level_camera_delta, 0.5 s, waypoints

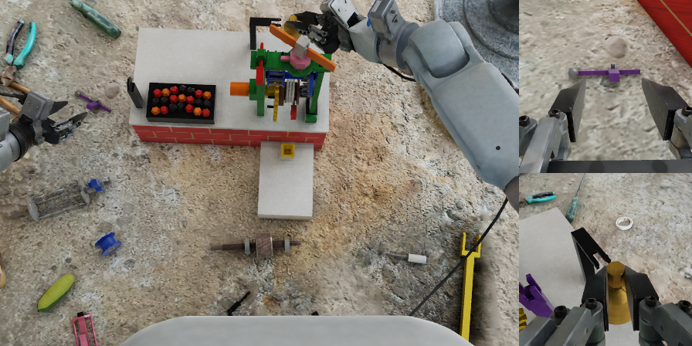R 62 970 552, -72 51 47, 55 -1 84, 14. L -381 1127 437, 38 69 62, 87 -4 -49, 49. Camera 1201, 0 97 26, 100 0 0

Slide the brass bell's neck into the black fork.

R493497502500499501486 L500500500500500500501
